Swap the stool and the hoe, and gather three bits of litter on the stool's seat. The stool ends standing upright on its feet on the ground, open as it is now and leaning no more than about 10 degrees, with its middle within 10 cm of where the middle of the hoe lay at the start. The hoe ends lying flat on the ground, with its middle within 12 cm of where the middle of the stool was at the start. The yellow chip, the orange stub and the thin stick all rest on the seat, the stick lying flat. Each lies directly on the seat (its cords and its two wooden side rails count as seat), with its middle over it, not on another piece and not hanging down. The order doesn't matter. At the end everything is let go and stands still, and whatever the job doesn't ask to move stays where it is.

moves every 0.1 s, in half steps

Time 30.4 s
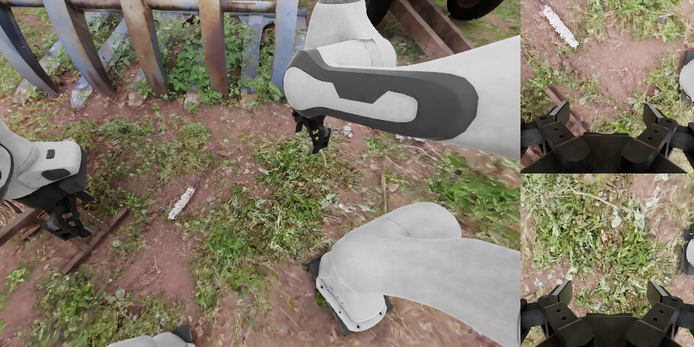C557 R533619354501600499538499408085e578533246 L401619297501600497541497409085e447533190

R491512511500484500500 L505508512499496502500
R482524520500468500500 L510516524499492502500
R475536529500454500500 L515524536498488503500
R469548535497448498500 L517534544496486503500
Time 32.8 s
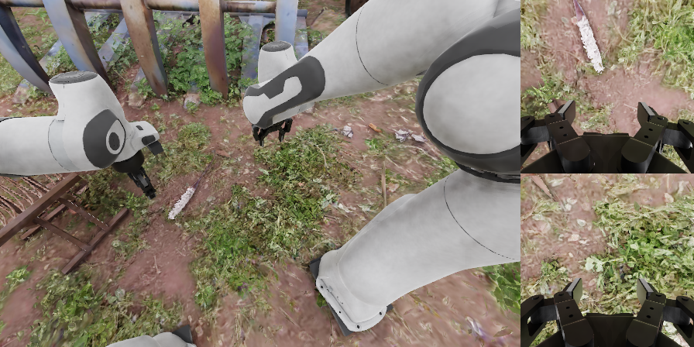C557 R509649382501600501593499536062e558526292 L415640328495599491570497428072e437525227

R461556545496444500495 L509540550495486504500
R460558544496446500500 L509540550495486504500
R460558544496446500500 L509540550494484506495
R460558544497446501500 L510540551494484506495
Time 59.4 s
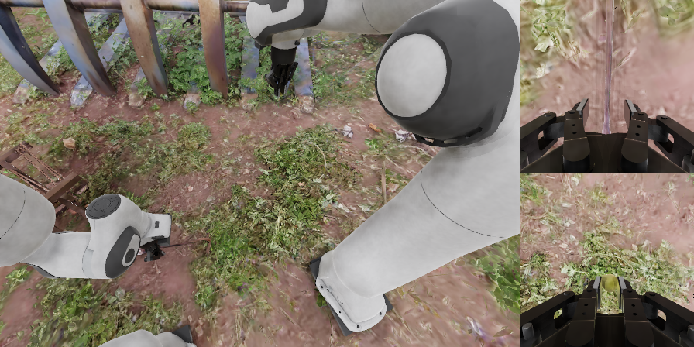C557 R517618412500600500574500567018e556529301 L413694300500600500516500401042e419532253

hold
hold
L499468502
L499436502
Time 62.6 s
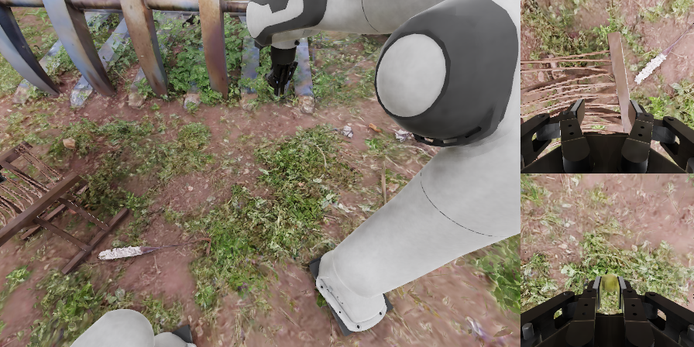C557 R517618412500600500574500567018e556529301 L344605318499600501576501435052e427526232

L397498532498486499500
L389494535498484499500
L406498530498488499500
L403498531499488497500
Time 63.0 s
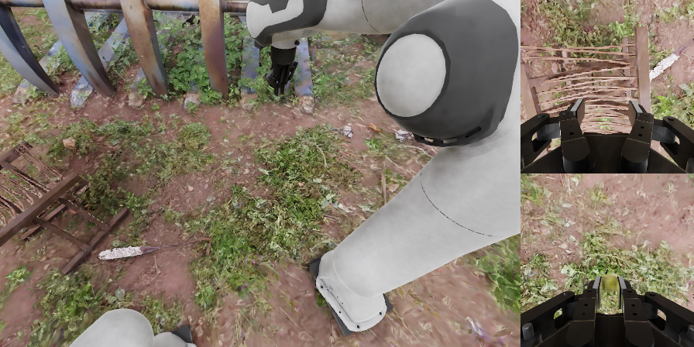C557 R517618412500600500574500567018e556529301 L333602323499600501581501441052e417528237

L398498531498486499500
L391494531498484499500
L402498528498486499500
L409500528499488497500
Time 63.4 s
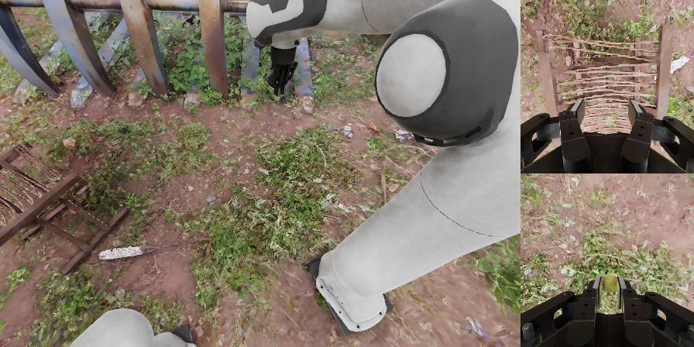C557 R517618412500600500574500567018e556529301 L322600326500600501585501447052e408532242

L417504525498490499500
L424504522498492499500
L432504520498492499500
L438504516498494499500
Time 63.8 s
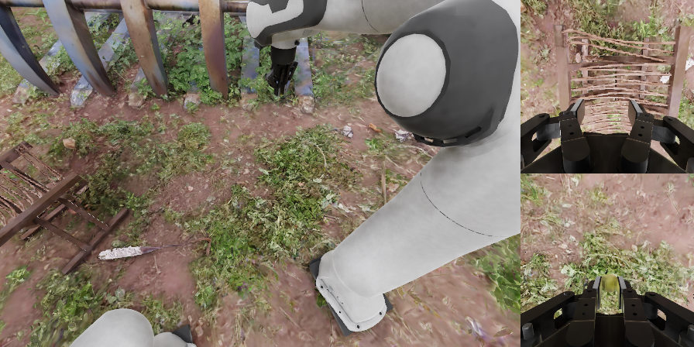C557 R517618412500600500574500567018e556529301 L314599329500600501587500451052e401535246

L445506513
L450508511499496502500
L456508510
L457510508499496502500
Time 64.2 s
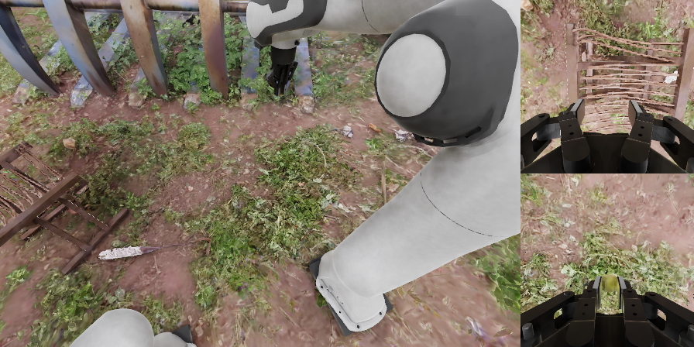C557 R517618412500600500574500567018e556529301 L310598331500600501588500452052e398538248

L459510507
L462510506
L468512505
L470514504
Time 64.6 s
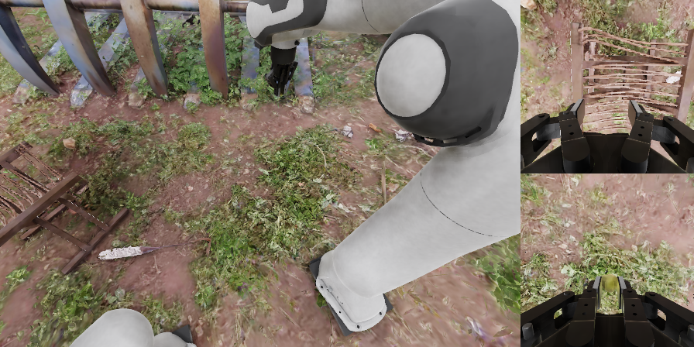C557 R517618412500600500574500567018e556529301 L308597331501600501588500453052e396539249

L474514502
L477514501
L477514501
L477514501
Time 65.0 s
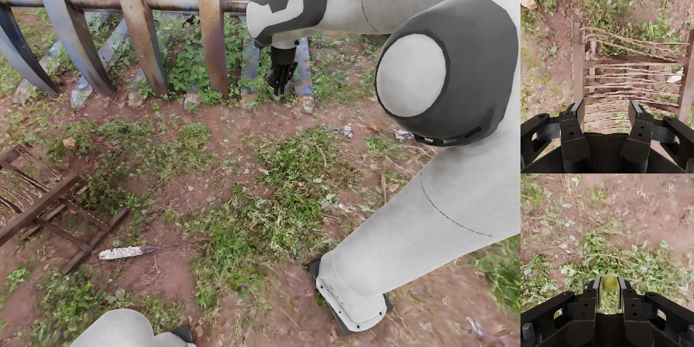C557 R517618412500600500574500567018e556529301 L308598331500600501588500453052e395540249

L481512501
L486510501
L492504502
hold
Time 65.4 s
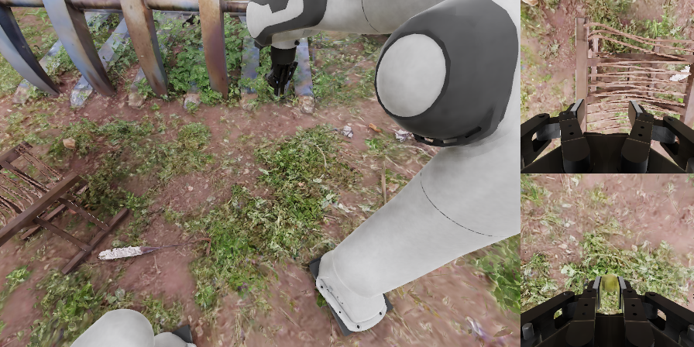C557 R517618412500600500574500567018e556529301 L305600332500600500589500454052e394541251

L501496498
L504496497
L504498497
L505498496
L503498495
L503498495
L503498495
L503498495
L503498495
L502500497
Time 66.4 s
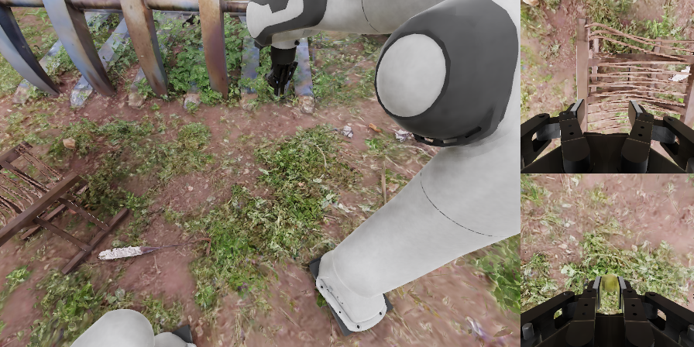C557 R517618412500600500574500567018e556529301 L305599332500600500589500454052e393542251

L502500497
L504502497
L504502497
L504502497
L504502497
hold
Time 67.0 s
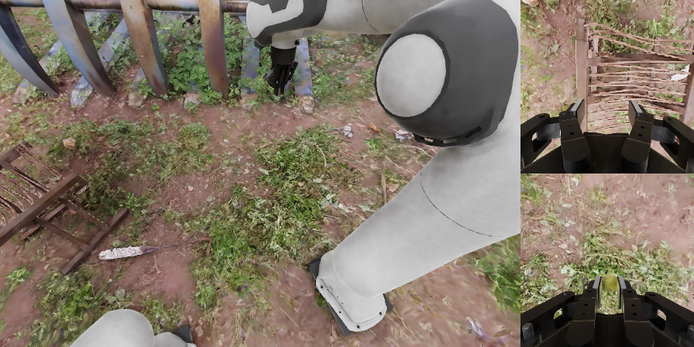C557 R517618412500600500574500567018e556529301 L305599332500600500588500453052e394541251

hold
hold
hold
hold
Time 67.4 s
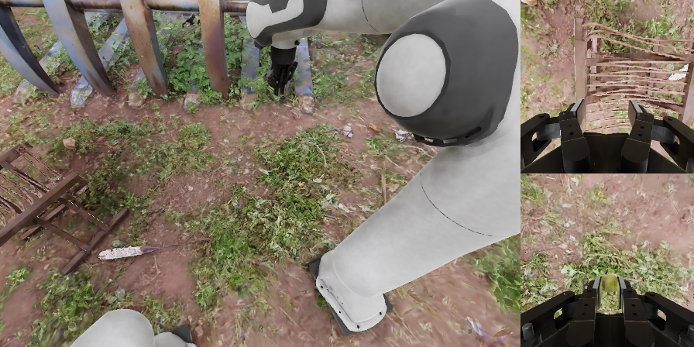C557 R517618412500600500574500567018e556529301 L306599331500600500588500453052e394541251

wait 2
L483522509
L468544517
L452568524500502500500
L441586532
L436592538501504498500
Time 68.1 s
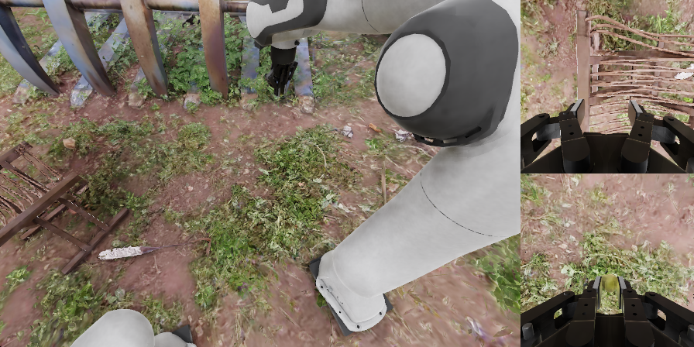C557 R517618412500600500574500567018e556529301 L302607332500600499588499453052e391544252

L436590542
L436584542503504499500
L448556535
L460548531
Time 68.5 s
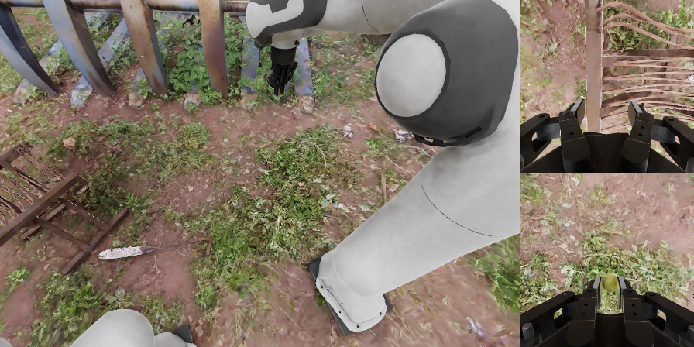C557 R517618412500600500574500567018e556529301 L296619335502600499587498451052e385550255

L468544525
L474530522
L478534520
L481536517
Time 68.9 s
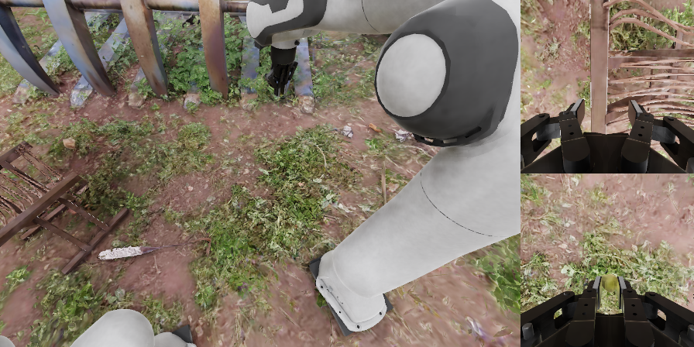C557 R517618412500600500574500567018e556529301 L294624336502600500587498451052e383552256

L484538516
L487534516
L488534514
L489530512
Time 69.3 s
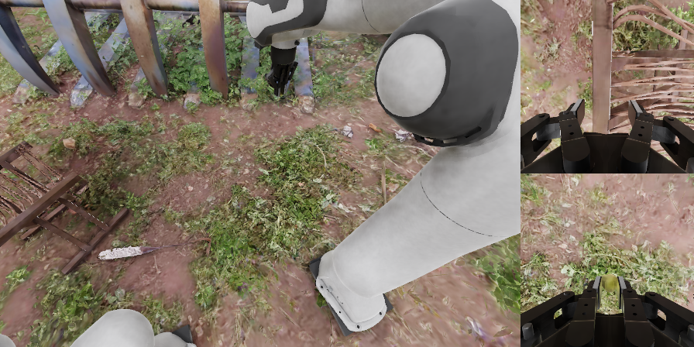C557 R517618412500600500574500567018e556529301 L294627336502600500587498451052e383553257

L490530510
L490530510
L491530511
L491528511
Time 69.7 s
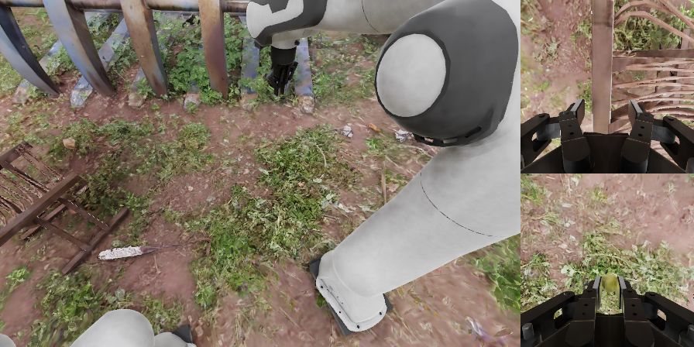C557 R517618412500600500574500567018e556529301 L294630336502600500587499451052e382554257

L491522511
L490518510
L490514510
L490512510
L490512510
L490512510
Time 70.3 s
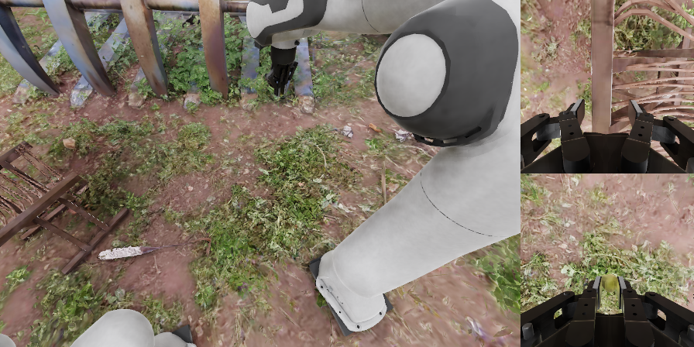C557 R517618412500600500574500567018e556529301 L294632336502600500587499451052e382554257

L491510511501500503460
L492508510501500503460
L493502508501500503460
L495498504500498500464
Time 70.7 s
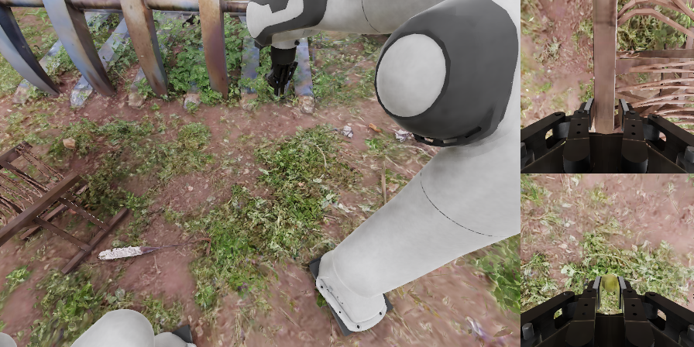C557 R517618412500600500574500567018e556529301 L293633337500600500587500450028e382555258

L496498503500498500472
L498498503500498500472
L499498502500498500472
hold
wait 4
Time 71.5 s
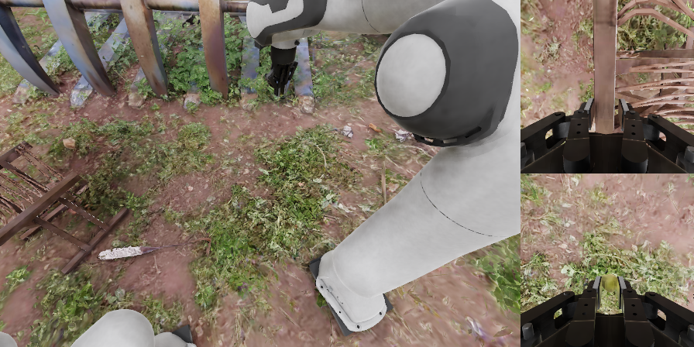C557 R517618412500600500574500567018e556529301 L293633337501600500587500450028e382555258

hold
hold
hold
L519480490505500507490
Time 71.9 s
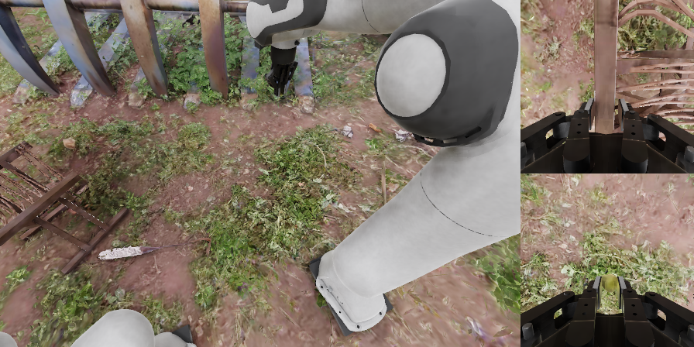C557 R517618412500600500574500567018e556529301 L293633338500600500587500451027e382554257

L541464479509500517490
L575438459515500527490
L614418435517500535477
L606426433514498528477
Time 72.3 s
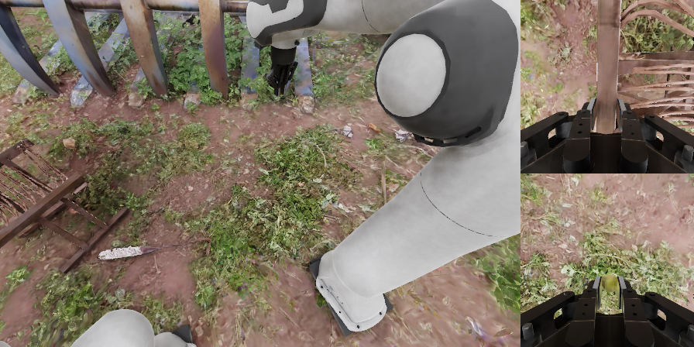C557 R517618412500600500574500567018e556529301 L297627338489599508586513450023e390545253

L610430421513496526476
L609440419511496525490
L606448419513496526490
L590460429510498519490
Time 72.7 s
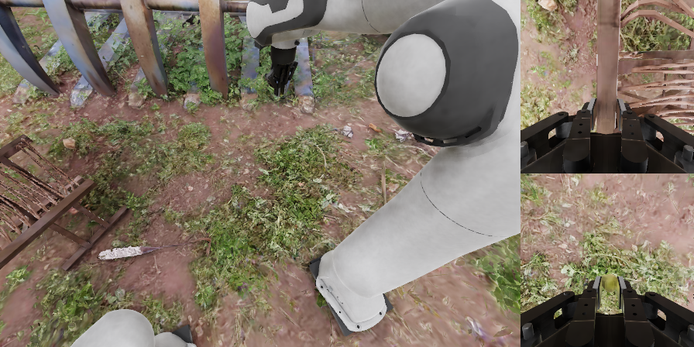C557 R517618412500600500574500567018e556529301 L308619332477596514584527452023e406533243

L595464427510498519490
L600466427511498522490
L606466424511498525490
L595472432509498521490
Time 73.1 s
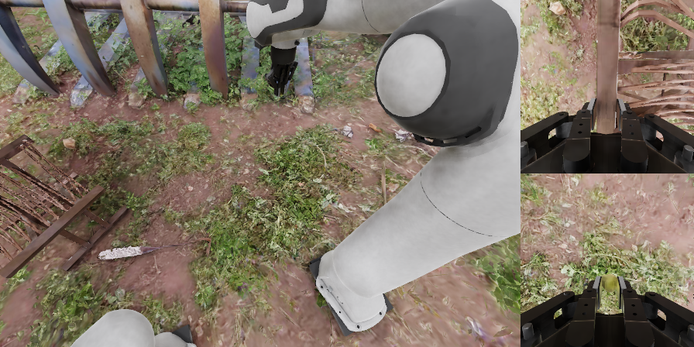C557 R517618412500600500574500567018e556529301 L317614326468593520581538454023e419527235

L599472429509498521490
L602470428510498524490
L607466427511498526490
L593470435509498521490
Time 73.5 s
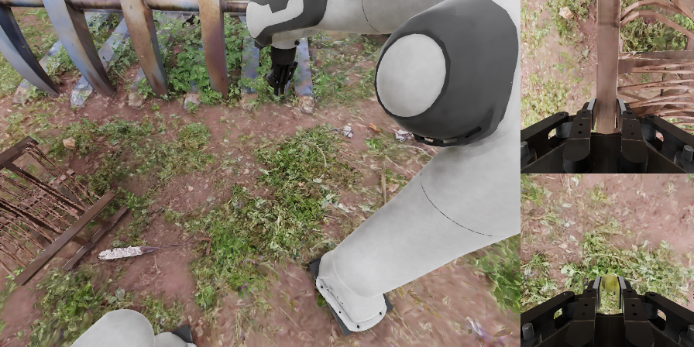C557 R517618412500600500574500567018e556529301 L327610321459588524577548457023e433525227

L599450436510502524490
L601428437510506524490
L595424457509522521490
L587428475507536516490
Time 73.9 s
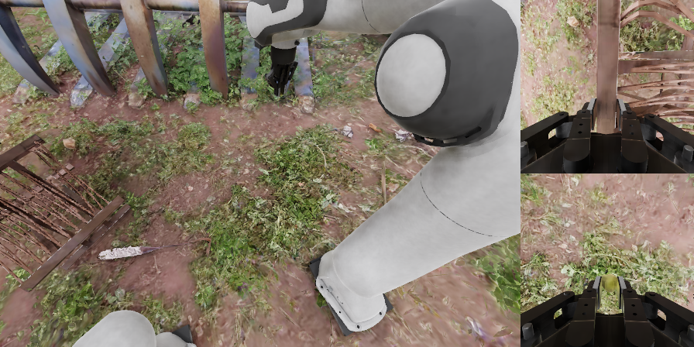C557 R517618412500600500574500567018e556529301 L339603318453583530570555455023e445526218

L579442493506548510490
L572458506503554506490
L572472515503556504490
L576478519501558503490
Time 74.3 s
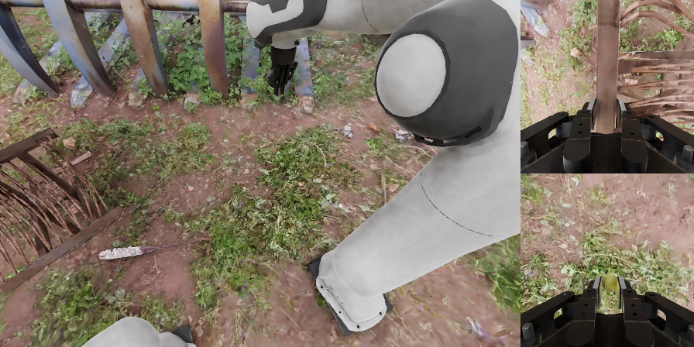C557 R517618412500600500574500567018e556529301 L348597322460582542556558440023e447527209

L583482523501558503490
L589482524503558502490
L593478526503558502490
L597476526503558502490
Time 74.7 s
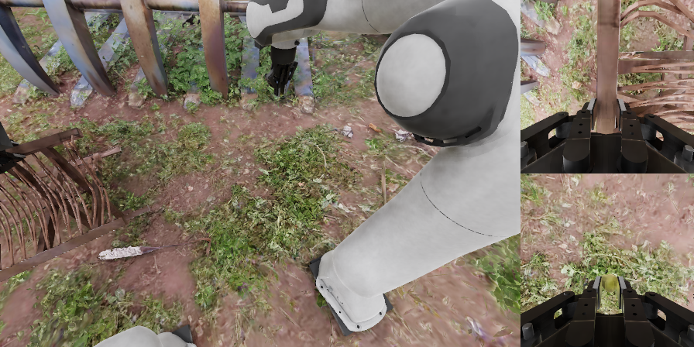C557 R517618412500600500574500567018e556529301 L358597329473582550537557427023e441527205

L597476526503558502490
L599474527504560500490e469512444
L598472529506560501490e464512450
L597470531507560499490
